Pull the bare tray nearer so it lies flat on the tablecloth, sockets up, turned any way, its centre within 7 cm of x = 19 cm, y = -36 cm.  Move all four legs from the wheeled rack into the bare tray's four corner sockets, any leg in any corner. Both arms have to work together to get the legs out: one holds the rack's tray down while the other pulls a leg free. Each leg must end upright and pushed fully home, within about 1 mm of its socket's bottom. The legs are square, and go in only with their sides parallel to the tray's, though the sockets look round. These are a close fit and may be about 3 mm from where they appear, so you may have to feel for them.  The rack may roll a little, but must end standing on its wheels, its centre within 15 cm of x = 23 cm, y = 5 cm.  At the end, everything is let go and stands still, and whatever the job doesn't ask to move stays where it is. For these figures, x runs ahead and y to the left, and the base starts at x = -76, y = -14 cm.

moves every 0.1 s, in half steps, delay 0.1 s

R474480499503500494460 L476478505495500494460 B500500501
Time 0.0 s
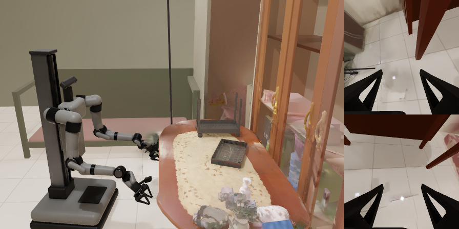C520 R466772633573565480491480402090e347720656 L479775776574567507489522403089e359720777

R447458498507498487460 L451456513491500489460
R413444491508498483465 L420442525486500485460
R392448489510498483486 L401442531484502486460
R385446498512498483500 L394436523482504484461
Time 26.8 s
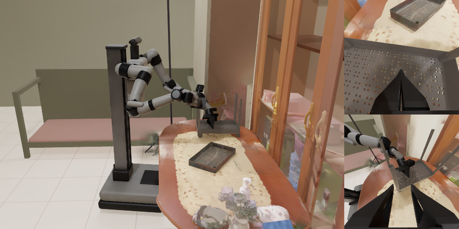C520 R543645704531548582593502464040e441640680 L567695726513566426401501483000e492642817

R495480525506456497500e537436472 L493522511
R497484514504464498500 L493522511
R501488510504474496500 L493522511
R501494512504480498500e523454488 L493522511
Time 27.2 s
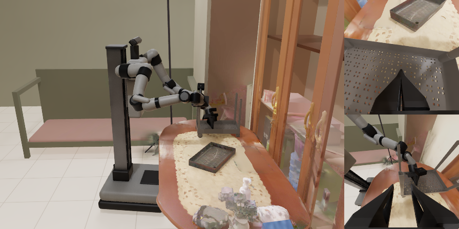C520 R542643709506543590600502493040e448631676 L567695726513566426401501483000e492642817

R501496506502490498500e511462487 L493520511
R505490493 L493520511
R509488491 L493520511
R508494495 L493520511
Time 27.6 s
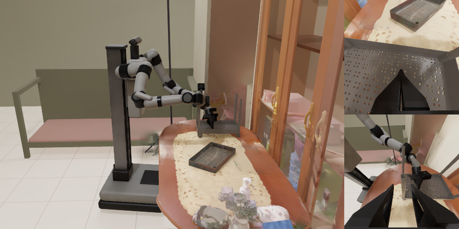C520 R541643711498542591600502501040e450626675 L567695726513566426401501483000e492642817

R506496495 L493520511
R506494495 L493520511
R504496496 L495520511
R504498498 L493520511
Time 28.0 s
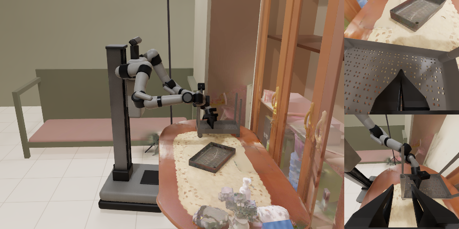C520 R541643711499542591600501500040e450626675 L567695726513565426401501483000e492642817

L493518511
L493520511
L493520511
L493520511
L493520511
R500506516 L493520511
R499512530 L495518511
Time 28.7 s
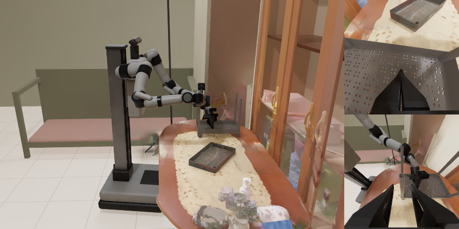C520 R542643710501542591600500499040e450626675 L567695726513565426401501483000e492642817

R496514539e495478490 L493520511
R496514539e497470488 L493520511
R496506519498500502460 L495520511
R500492504498500500460 L493520511
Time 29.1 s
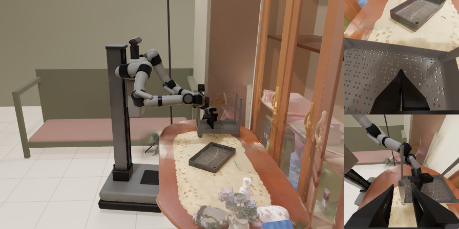C520 R542647717500541591600502499033e450624674 L567695726513565426401501483000e492642817

R500492502500498500475 L493520511
R498496502500498500488 L495520511
R498494502500498500488 L493520511
R498496502500498500488 L493520511
R498488500 L493520511
R498480500 L493520511
R498474500 L493520511
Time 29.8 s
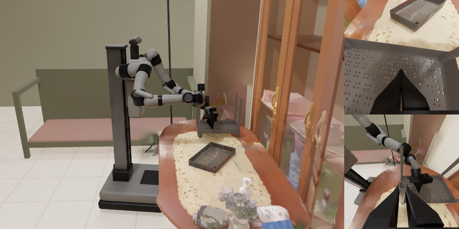C520 R542646717500542591600501499013e450621673 L567695726513565426401501483000e492642817

R498470502e501458488 L493520511
R498468502e501450486 L493520511
R500470498 L493520511
R495470494 L493520511
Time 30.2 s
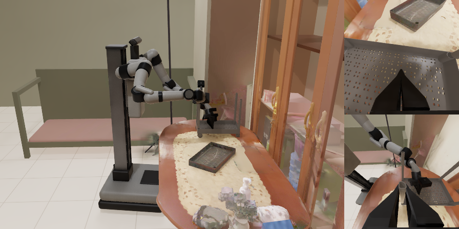C520 R541639718499542591600501501013e450616672 L567695726513565426401501483000e492642817

R488476497 L495520511
R488484499 L493520511
R486498497e487466489 L493520511
R484506500e485464489 L493520511
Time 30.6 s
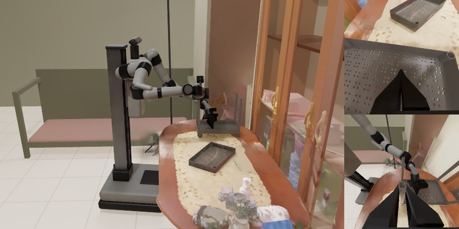C520 R540634717500542591600499500013e448611670 L567695726513565426401501483000e492642817

R482504498 L493520511
R486496499 L495518511
R486498499 L495520511
R484506500 L493520511
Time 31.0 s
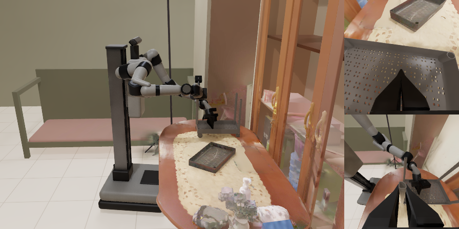C520 R537633717500542591600500500013e446606669 L567695726513565426401501483000e492642817

R486506501 L495520511
R494504499 L495520511
R498504500 L495520511
R500504500 L495520511
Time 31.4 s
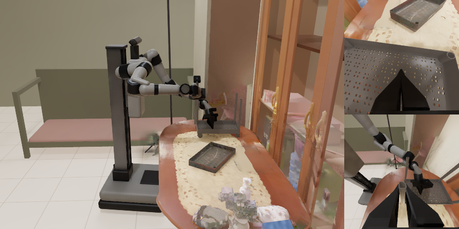C520 R535634717500543591600500500013e444604668 L567695726513565426401501483000e492642817

R500504500 L495520511
R500504500e500492500 L495520511
Re500490500 L495520511
L495520511
R504494498 L495520511
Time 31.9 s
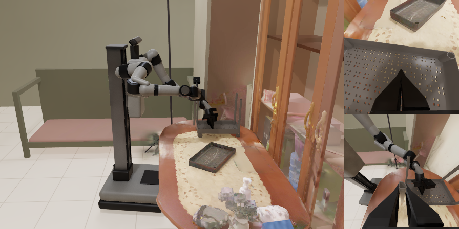C520 R535636718499542591600501501013e444604668 L567695726513565426401501483000e492642817

R502494498 L495520511
R502496498 L495520511
L495520511
L495518511
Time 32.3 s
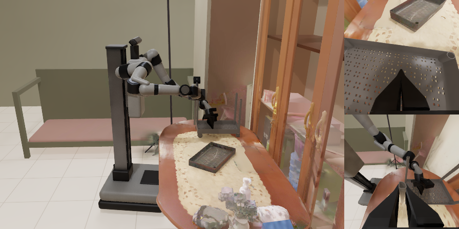C520 R535635717500542591600501500013e444604668 L567695726513565426401501483000e492642817

L495520511
L495520511
L495520511
L495518511
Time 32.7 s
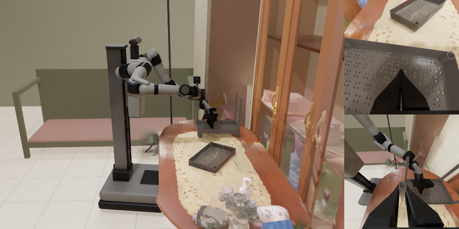C520 R535635717500542591600501500013e444602668 L567695726513565426401501483000e492642817

L495520511
R506490475498514500490 L497512510
R511482451498530500490 L499504508
R518482416496544500490 L501498508
R516494400494550505490 L505492506
R518506384495554507490 L506486503
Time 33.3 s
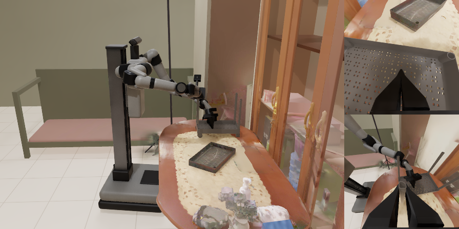C520 R539630706521542588597498477013e440590667 L567695726513566426402501483000e492642817

R520508377492556505490 L508478499
R524504379494554503490 L508480499
R524496381494552503490 L506482497
R528494379496554500490 L506484495
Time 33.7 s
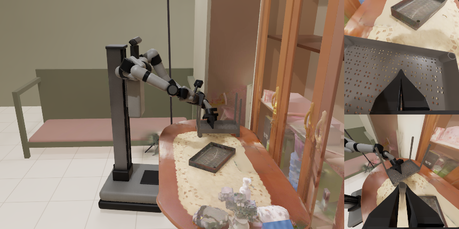C520 R543633682551545573582501442013e438576670 L567695727513568428402500482000e493641817

R524504381496554504490 L506484495
R520512383496554504490 L505484493
R520512383496554504490 L505482493
R518516386499554506490 L504486496
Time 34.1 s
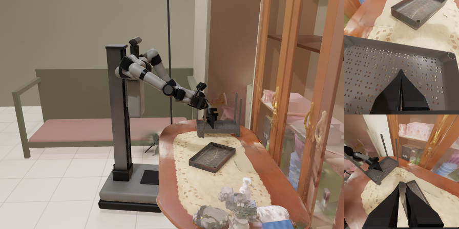C520 R548633657574548547554499416013e437575671 L567694727513568428402500482000e493641817

R521514389498554504490 L502492498
R523514395498554502490 L500494498
R518524398498554504490 L500494498
R516526402499554506490 L500496500
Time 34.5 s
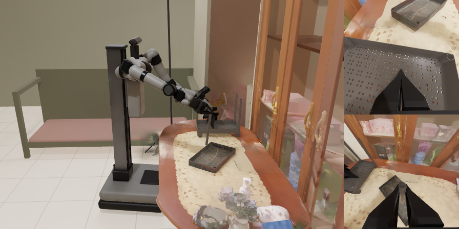C520 R553633634586550514518497402013e438580669 L568694727513567427402500482000e493641817

R516526406499554506490
R517530412498554504490
R516538418500554504490
R520540440500550504490e562570518
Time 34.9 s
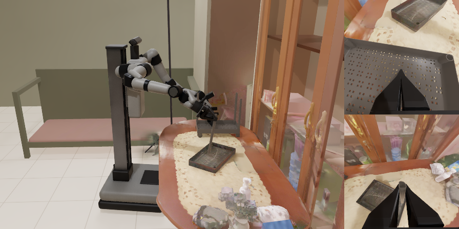C520 R555640610580554474473492404013e444598668 L568693727513567427402500482000e493641817

R532510455496546498490e571538525
R529494473494534497490
R523500486496526498490
R516520498498512502490
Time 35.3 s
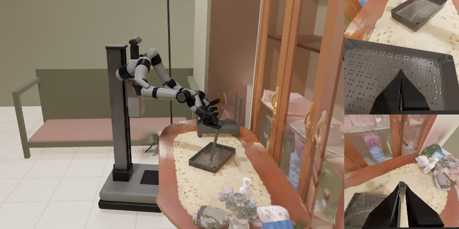C520 R559642603571552453451489414013e454607671 L568693727513567427402500482000e493641817

R517530506
R515524509
R515516507
R511506507
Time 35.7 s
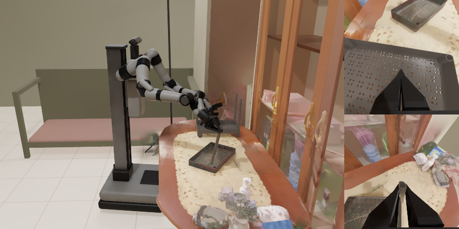C520 R561647602568553449447487416013e459609674 L568693727513567427402500482000e493641817

R507502505
R505500506
R505500506
R503498506
R503500506
R502500502
R502500504
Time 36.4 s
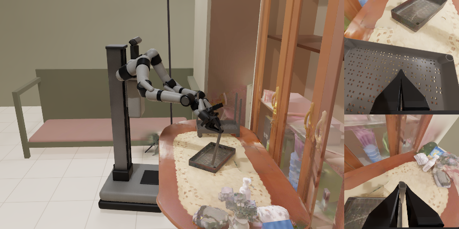C520 R561648603568553450447488416013e459610674 L568693727513567427402500482000e493641817

hold
hold
R502496500
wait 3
R506510499
R512520501
R510522503
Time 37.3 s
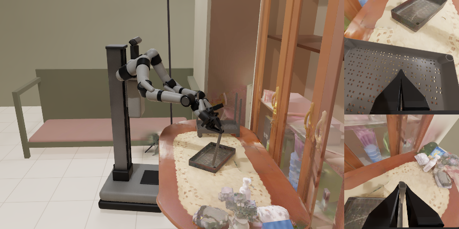C520 R562649603568553450448488416013e460610674 L568693727513567427402500482000e493641817

R507518505
R502508500
R498508500
R502508504
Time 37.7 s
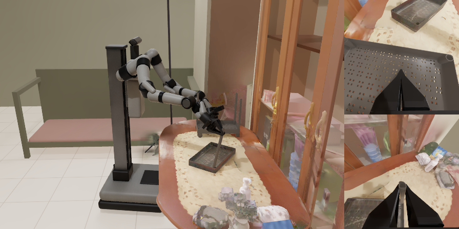C520 R563651603569552450448488416013e462611676 L568693727513567427402500482000e493641817

R509506505
R513506509
R515510511
R498506504504498496490
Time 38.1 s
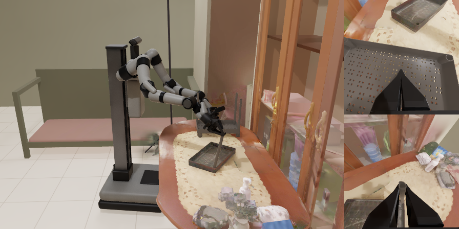C520 R565652604568553450447488416013e463611676 L568693727513567427402500482000e493641817

R484500498505498487490
R473500491503500486490
R466510483501504490490
R471512487501504494490
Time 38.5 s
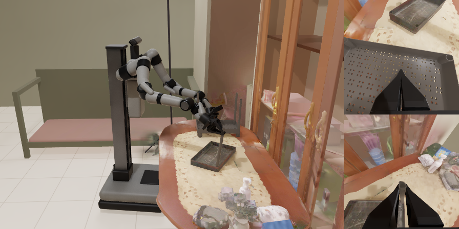C520 R564651604574548453448495414013e459614675 L568693727513567427402500482000e493641817

R481506490e482518498
R483500490500502496490e484518498
R485502493501500494490
R481512496502500496490
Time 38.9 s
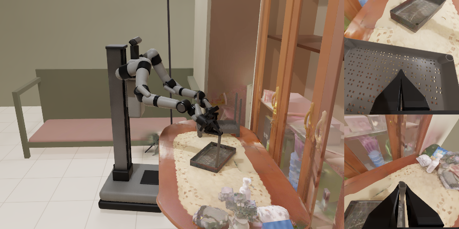C520 R560651602576544452447498415013e454617673 L568693727513567427402500482000e493641817

R481510494502500496490
R489500495
R494500497
R496500498
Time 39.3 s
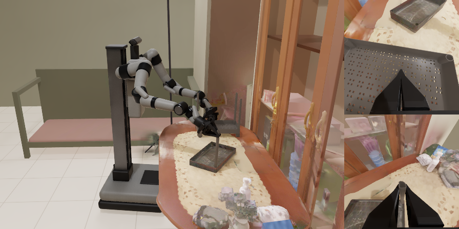C520 R558653602577543453447500415013e451618673 L568693727513567427402500482000e493641817

hold
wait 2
R498506498
R496512500
R498512502
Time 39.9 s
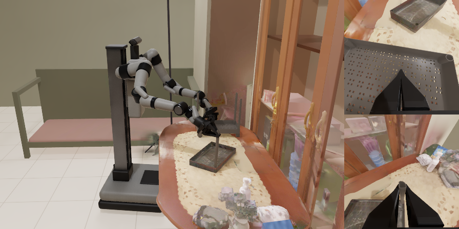C520 R558653602577543452447500415013e451619673 L568693727513567427402500482000e493641817

R496516502
R494520503
R494520503
R496518502
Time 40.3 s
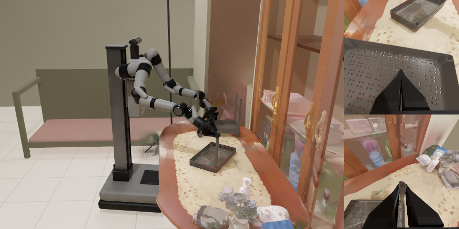C520 R558653602577541452447500415013e451619673 L568693727513567427402500482000e493641817

R496516504
R496516504
R496516504
R496516502
R498514504
R498512502
R498508502
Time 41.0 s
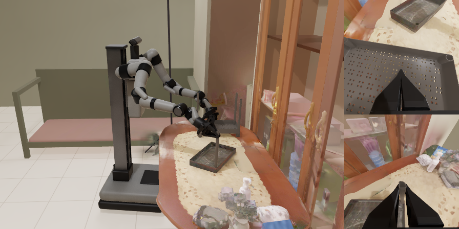C520 R558654602578541452447500415013e451620673 L568693727513567427402500482000e493641817

R498504500
R498504500
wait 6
R498502500502500500529
R498502500502500500529
R500500500500502500524
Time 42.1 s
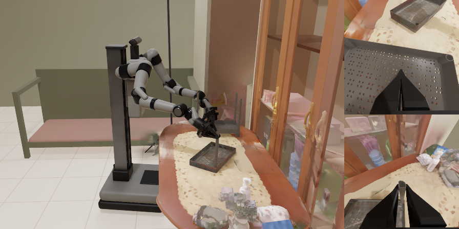C520 R557656602577543453447500415026e451620673 L568693727513567427402500482000e493641817

R508474497497500494505
R510466495497500494500
R508472495
R506478495
